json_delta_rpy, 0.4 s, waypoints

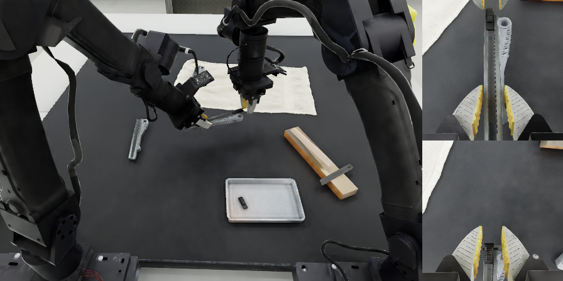R 396 -47 79, -1 -1 -100, -88 -48 1, 18. L 340 58 77, 30 -60 -74, -89 -46 0, 22. Camera -185 19 509, 73 3 -69, 4 -100 0

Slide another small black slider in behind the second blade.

{"right": {"position": {"x": 1.7, "y": 0.5, "z": 6.0}, "rotation": {"roll": 0.4, "pitch": -0.7, "yaw": 0.0}}, "left": {"position": {"x": 0.6, "y": -0.4, "z": 0.1}, "rotation": {"roll": 0.1, "pitch": -0.2, "yaw": -0.2}, "grip": 0.00}}
